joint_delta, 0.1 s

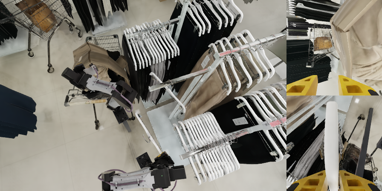R joints -21 35 40 -85 -28 64, 105 -184 1183, 31 39 -87, -93 -6 -36, 12. L joints 127 59 41 -24 45 111, -78 522 1249, 23 85 -48, 5 -50 -86, 23. Camera 11 -132 2122, 17 32 -93, 88 -48 0

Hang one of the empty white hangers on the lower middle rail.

R620485480537505655488 L500500500500500500501
